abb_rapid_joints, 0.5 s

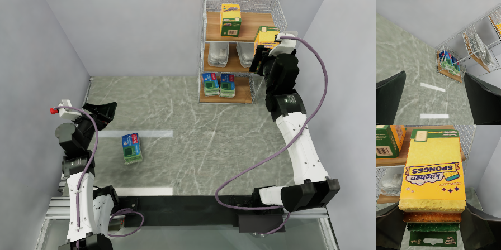R joints 8 76 86 -13 15 2, 424 -284 445, 99 -12 -4, -12 -99 -1, 67. L joints 17 39 35 2 26 -47, 295 296 311, 99 -15 -2, -8 -67 73, 85. Camera -170 0 974, 51 -1 -86, 0 -100 1
T_ROB_R: MoveAbsJ [8.3,76.2,86.3,-12.8,14.9,1.5], vmax, fine, tool0;
T_ROB_R: g_MoveTo 66.8;
T_ROB_L: MoveAbsJ [16.6,39.3,35.3,2.4,26.0,-46.7], vmax, fine, tool0;
T_ROB_L: g_MoveTo 84.6;

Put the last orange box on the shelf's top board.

T_ROB_R: MoveAbsJ [7.4,76.1,87.1,-7.8,10.5,-0.6], vmax, fine, tool0;
T_ROB_R: g_MoveTo 50.5;
